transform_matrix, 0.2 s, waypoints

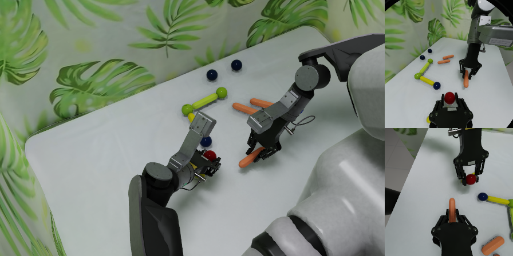R 313 -9 57, -5 57 -82, 99 10 1, 21. L 358 101 77, 28 -71 -64, -93 -36 -1, 35. Camera -86 427 1063, 46 -29 -84, -53 -85 0
right matrix: -0.090 0.995 -0.046 0.313 0.817 0.100 0.567 -0.009 0.569 0.014 -0.822 0.057; gripper: 0.021
left matrix: 0.226 -0.934 0.277 0.358 -0.603 -0.357 -0.714 0.101 0.765 -0.006 -0.643 0.077; gripper: 0.035

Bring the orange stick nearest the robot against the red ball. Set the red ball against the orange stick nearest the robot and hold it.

right matrix: -0.037 0.999 -0.017 0.307 0.819 0.040 0.572 -0.003 0.572 0.008 -0.820 0.040; gripper: 0.009
left matrix: 0.126 -0.981 0.148 0.306 -0.635 -0.195 -0.748 0.089 0.762 0.000 -0.647 0.064; gripper: 0.023
